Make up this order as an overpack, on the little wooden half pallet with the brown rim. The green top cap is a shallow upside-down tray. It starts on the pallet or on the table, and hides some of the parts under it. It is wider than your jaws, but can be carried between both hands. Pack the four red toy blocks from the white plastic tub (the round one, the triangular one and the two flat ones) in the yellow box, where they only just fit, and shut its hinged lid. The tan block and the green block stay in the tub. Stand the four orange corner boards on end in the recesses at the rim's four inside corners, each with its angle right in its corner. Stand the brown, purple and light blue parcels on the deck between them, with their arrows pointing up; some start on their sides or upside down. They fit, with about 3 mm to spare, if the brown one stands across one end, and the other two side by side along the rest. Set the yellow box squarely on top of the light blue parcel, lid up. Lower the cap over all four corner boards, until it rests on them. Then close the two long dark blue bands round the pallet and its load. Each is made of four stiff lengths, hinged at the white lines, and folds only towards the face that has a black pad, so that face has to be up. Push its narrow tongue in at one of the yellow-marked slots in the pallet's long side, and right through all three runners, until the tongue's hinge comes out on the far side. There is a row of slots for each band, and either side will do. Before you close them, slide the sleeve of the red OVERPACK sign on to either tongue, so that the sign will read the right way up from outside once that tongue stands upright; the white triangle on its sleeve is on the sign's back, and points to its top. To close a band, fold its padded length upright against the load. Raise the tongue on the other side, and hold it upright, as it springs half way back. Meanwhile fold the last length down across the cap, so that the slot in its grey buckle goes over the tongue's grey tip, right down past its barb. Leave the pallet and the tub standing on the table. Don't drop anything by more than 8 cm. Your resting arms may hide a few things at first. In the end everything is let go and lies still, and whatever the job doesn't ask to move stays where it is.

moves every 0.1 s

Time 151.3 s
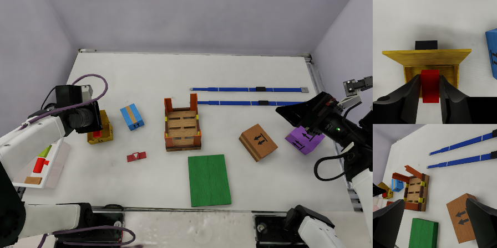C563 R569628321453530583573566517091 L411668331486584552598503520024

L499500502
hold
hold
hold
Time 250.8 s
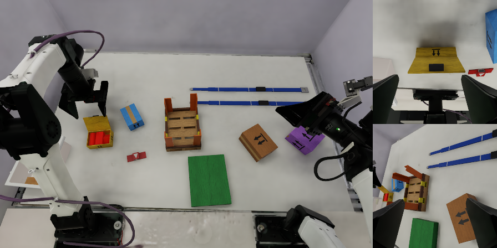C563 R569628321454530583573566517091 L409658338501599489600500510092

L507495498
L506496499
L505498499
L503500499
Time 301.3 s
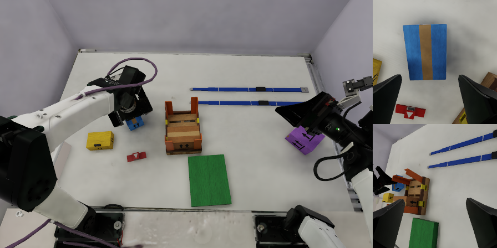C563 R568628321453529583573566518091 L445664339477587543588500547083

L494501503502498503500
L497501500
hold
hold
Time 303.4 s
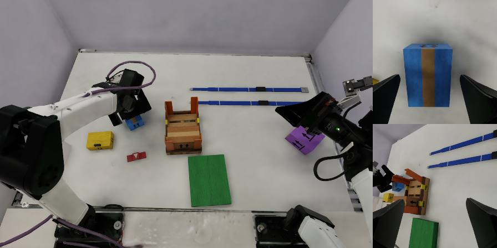C563 R568628321453529583573566518091 L441671345473585545587501550088

L497508503
L498505502
L499502501
hold
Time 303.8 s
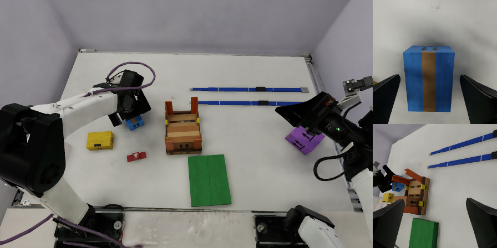C563 R568628321453529583573566518091 L440672345473585544586501550088

L500501501498502499500
L500501501498502499500
hold
hold
L501498502
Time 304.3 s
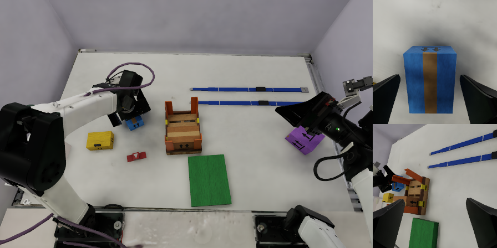C563 R568628321453529583573566518091 L440673345474586543587502549088

L501498502
L501498502
L501497502
L500497502
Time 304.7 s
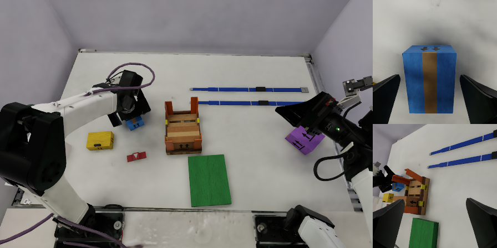C563 R568628321453529583573566518091 L440673345474587543587502548088

L501497503
L501497502
L500498502
hold
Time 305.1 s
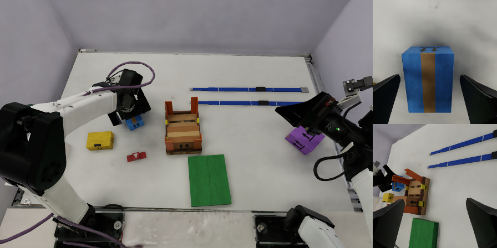C563 R568628321453529583573566518091 L440673345474586543587502548088

hold
hold
L500500500501500500462
L500500500501500500462
L500500500501500500472
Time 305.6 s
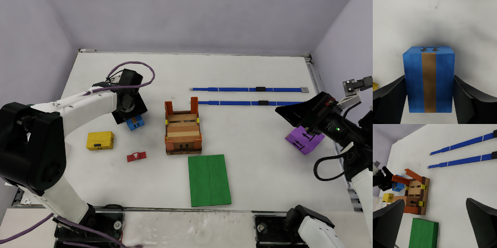C563 R568628321453529583573566518091 L440673345474586543587502548059

L500500500501500500491
L500500500501500500491
L500500500501500500491
L499493498500500500490
L499486496498500500490
L502471491497501501490
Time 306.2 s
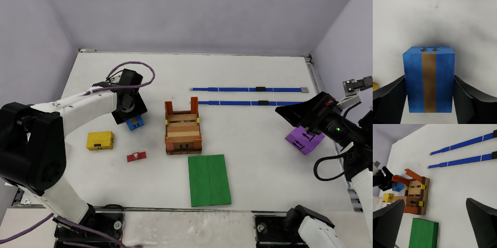C563 R568628321453529583573566518091 L440672345474587542587503548059

L505456488496502501490
L510437487
L512424484499501500490
L518413481499502499490
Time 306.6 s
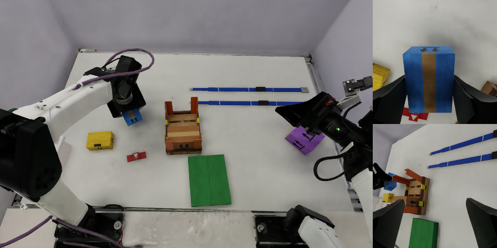C563 R568628321453529583573566518091 L441660344474587541588504548059

L521409478498503500490
L535420476498507500490
L549434474497511500490
L566461470497515501490
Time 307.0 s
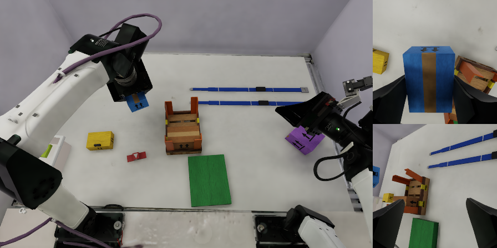C563 R568628321453529583573566518091 L455631342482586549592498538059

L576483470496518502490
L580502470495519503490
L580507473496519503490
L574505483500517501490
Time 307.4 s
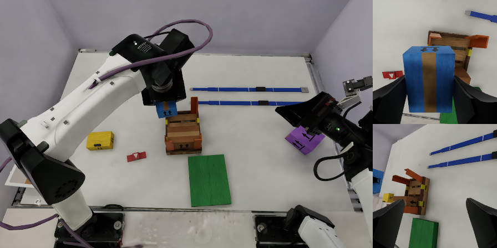C563 R568628321453529583573566518091 L479629335491587549598500518059

L568502492504517499490
L535517500502509500490
L506532506500503502490
L492529508499500503490
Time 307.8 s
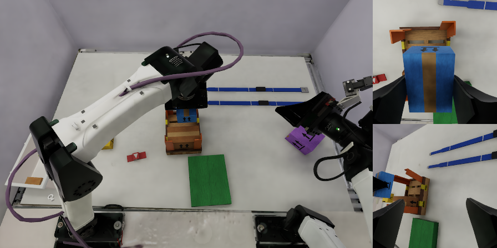C563 R568628321453529583573566518091 L494636332497587550600500506059

L490520505499499503490
L498501505
L502497503
L500498501
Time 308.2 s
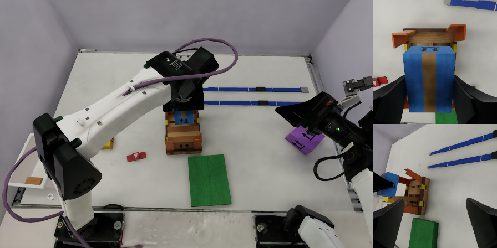C563 R568628321453529583573566518091 L493639334496587550600501507059

L499498500
L499498499
L499499499
L498499499
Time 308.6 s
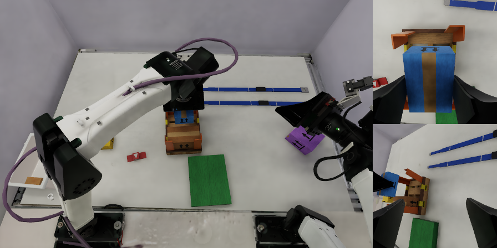C563 R568628321453529583573566518091 L493639334496587550600501506059

L498499498
L499498499
L499497499
L499496499
